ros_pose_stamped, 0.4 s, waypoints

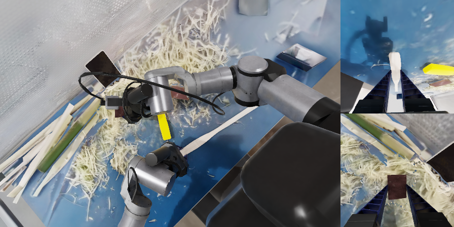R 491 101 20, 37 43 -82, 76 -65 0, 51. L 224 50 12, -6 -37 -93, 99 -17 0, 26. Camera 231 95 979, 13 -11 -98, -69 -72 -1
right_pose: {position: {x: 0.4907, y: 0.1008, z: 0.0205}, orientation: {x: -0.866, y: -0.402, z: -0.269, w: 0.125}}
right_gripper: {position: 0.0513}
left_pose: {position: {x: 0.2241, y: 0.0505, z: 0.0125}, orientation: {x: 0.752, y: 0.631, z: -0.145, w: 0.124}}
left_gripper: {position: 0.0262}

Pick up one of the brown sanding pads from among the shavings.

right_pose: {position: {x: 0.4887, y: 0.0984, z: 0.0230}, orientation: {x: -0.869, y: -0.399, z: -0.267, w: 0.120}}
right_gripper: {position: 0.0107}
left_pose: {position: {x: 0.2230, y: 0.0529, z: 0.0171}, orientation: {x: 0.752, y: 0.631, z: -0.146, w: 0.123}}
left_gripper: {position: 0.0000}
